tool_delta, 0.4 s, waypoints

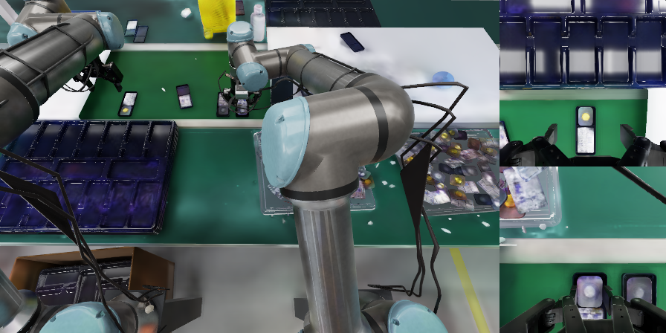R -24 726 635, 0 100 0, -100 0 0, 40. L -484 612 612, 0 100 0, -100 0 1, 88. Camera 741, 1 89 46, 100 -1 0

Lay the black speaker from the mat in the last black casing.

R500500490500500500547
